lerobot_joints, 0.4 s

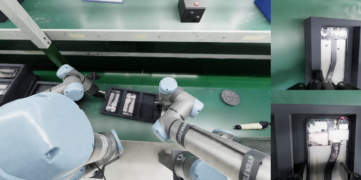R joints -43 -85 -142 -51 84 54, 320 -162 32, -2 -16 -99, -12 -98 16, 59. L joints -57 -90 -135 -62 71 42, 371 245 50, -5 -42 -91, -11 -90 42, 0. Camera 80 -2 762, 45 6 -89, 6 -100 -3
{"right_j1.pos": -43.1, "right_j2.pos": -85.4, "right_j3.pos": -141.6, "right_j4.pos": -50.8, "right_j5.pos": 84.3, "right_j6.pos": 54.1, "right_grip.pos": 67, "left_j1.pos": -57.5, "left_j2.pos": -89.6, "left_j3.pos": -135.2, "left_j4.pos": -61.8, "left_j5.pos": 71.1, "left_j6.pos": 42.3, "left_grip.pos": 0}

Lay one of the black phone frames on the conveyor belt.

{"right_j1.pos": -43.5, "right_j2.pos": -85.0, "right_j3.pos": -142.0, "right_j4.pos": -50.7, "right_j5.pos": 84.3, "right_j6.pos": 53.7, "right_grip.pos": 67, "left_j1.pos": -57.5, "left_j2.pos": -89.6, "left_j3.pos": -135.2, "left_j4.pos": -61.7, "left_j5.pos": 71.1, "left_j6.pos": 42.3, "left_grip.pos": 0}
